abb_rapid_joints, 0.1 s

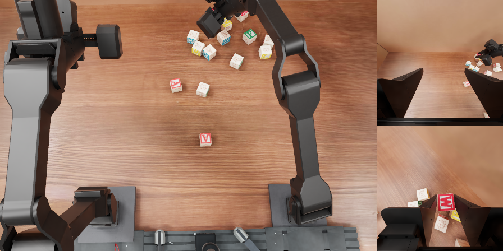R joints 14 144 129 -45 -21 -32, 566 -39 82, 36 46 -81, 79 -61 0, 31. L joints 1 69 74 -45 1 1, 350 251 314, 76 -1 -65, -2 -100 0, 86. Camera -49 32 894, 31 0 -95, -2 -100 -1
T_ROB_R: MoveAbsJ [14.4,144.5,129.3,-45.0,-21.2,-32.0], vmax, fine, tool0;
T_ROB_R: g_MoveTo 31.1;
T_ROB_L: MoveAbsJ [1.0,69.3,74.0,-45.0,1.3,1.1], vmax, fine, tool0;
T_ROB_L: g_MoveTo 86.0;

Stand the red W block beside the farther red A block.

T_ROB_R: MoveAbsJ [16.3,141.0,124.3,-43.7,-21.6,-32.6], vmax, fine, tool0;
T_ROB_R: g_MoveTo 27.1;
